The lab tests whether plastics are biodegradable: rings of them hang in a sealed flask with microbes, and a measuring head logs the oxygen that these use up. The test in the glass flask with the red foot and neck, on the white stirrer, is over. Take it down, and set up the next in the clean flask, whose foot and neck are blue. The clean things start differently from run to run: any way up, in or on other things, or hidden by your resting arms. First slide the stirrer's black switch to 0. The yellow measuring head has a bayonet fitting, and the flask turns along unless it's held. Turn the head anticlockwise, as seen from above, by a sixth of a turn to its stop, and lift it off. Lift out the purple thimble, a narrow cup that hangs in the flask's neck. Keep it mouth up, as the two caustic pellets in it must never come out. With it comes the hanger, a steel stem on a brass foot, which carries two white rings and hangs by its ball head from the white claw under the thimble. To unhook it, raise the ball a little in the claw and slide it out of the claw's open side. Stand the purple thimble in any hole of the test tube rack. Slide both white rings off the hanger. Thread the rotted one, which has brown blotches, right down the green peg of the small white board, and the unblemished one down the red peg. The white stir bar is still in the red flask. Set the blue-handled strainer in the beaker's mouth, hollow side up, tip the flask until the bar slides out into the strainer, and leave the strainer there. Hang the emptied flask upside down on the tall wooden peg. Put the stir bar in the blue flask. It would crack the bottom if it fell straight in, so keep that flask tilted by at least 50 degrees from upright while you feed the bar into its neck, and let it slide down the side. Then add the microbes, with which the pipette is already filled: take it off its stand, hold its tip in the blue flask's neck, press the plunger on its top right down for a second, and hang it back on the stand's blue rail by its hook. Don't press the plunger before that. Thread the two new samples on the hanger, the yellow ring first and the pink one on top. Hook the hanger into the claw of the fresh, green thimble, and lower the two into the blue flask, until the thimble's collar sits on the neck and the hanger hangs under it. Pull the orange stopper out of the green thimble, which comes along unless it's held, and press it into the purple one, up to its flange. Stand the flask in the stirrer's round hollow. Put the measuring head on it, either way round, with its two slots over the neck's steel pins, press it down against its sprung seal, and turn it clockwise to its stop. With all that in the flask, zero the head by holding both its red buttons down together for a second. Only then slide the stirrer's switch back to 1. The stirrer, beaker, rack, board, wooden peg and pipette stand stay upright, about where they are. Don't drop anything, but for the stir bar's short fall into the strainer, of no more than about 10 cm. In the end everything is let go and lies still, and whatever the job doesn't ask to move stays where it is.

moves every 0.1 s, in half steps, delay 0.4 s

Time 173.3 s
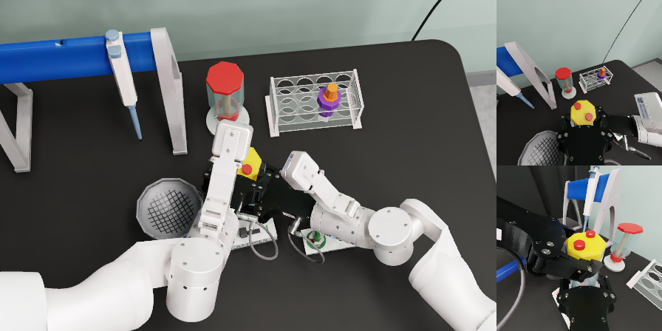C566 R496730341415530544546500589058e599686252 L499712343527556578595500468056e414638266

R496500498 L496500498498550502490e477500486
L498500500498550500490
L498502500500550500490
L498502500500550500490
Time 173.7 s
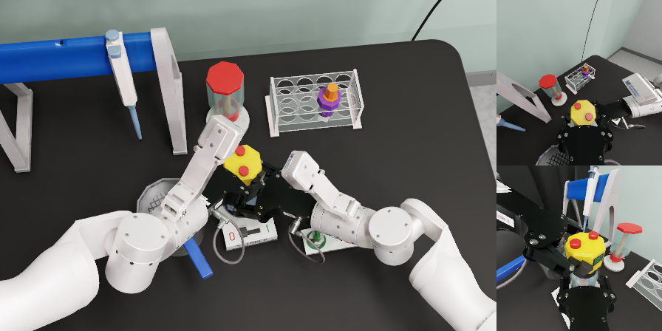C566 R496730341415531544546500589058e599686252 L500712342555556562575501434056e407635263

L500502500500550502490
L500504502500538502490
L500504502500526502490
L500504502500512500490
